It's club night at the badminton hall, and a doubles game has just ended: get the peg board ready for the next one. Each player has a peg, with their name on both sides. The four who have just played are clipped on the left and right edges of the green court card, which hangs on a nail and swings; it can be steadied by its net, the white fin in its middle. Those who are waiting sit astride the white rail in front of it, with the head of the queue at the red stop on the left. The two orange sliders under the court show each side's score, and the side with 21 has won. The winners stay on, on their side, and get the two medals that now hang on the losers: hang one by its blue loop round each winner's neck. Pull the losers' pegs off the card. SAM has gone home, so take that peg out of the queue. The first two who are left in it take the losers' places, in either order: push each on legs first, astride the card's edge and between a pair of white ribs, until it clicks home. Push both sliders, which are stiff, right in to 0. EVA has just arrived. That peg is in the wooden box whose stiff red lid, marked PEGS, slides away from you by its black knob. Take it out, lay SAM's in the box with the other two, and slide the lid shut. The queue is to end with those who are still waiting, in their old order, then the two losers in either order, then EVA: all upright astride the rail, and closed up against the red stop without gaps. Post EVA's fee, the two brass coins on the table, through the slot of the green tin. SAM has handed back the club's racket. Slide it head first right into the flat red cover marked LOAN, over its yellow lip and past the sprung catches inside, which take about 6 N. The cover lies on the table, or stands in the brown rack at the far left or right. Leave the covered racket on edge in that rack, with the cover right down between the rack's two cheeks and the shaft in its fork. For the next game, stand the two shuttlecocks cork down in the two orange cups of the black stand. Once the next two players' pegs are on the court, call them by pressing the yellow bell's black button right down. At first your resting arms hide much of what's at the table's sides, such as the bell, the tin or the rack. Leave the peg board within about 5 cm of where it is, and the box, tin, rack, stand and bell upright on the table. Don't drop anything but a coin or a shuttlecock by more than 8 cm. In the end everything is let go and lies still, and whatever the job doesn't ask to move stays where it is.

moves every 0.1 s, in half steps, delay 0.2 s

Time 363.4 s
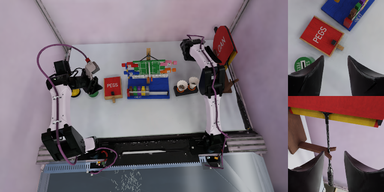C562 R604702407593532516532405500034 L439692368564557551562500422040

R496500504
R498500504
hold
hold
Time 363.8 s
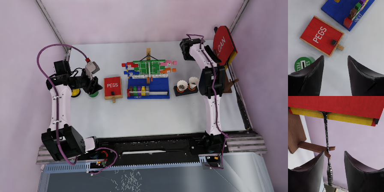C562 R603701408593532517533405499034 L439692368564557551562500422040

R502504502
R502504502
R502504502
R502504500
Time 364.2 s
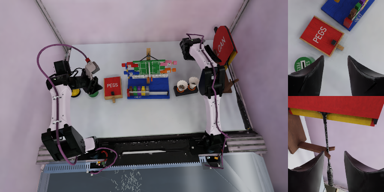C562 R603701408593532517533405499034 L439692368564557551562500422040

R502504500
hold
R502504500
hold
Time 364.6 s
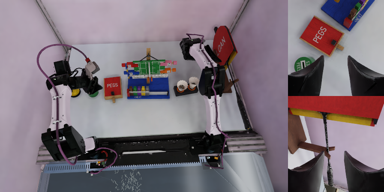C562 R603701408593532517533405499034 L439692368564557551562500422040

hold
hold
hold
hold
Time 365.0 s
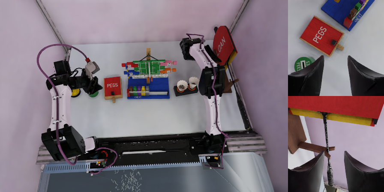C562 R603701408593532517533405499034 L439692368564557551562500422040

hold
hold
hold
hold
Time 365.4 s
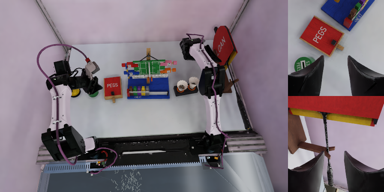C562 R603701408593532517533405499034 L439692368564557551562500422040

done
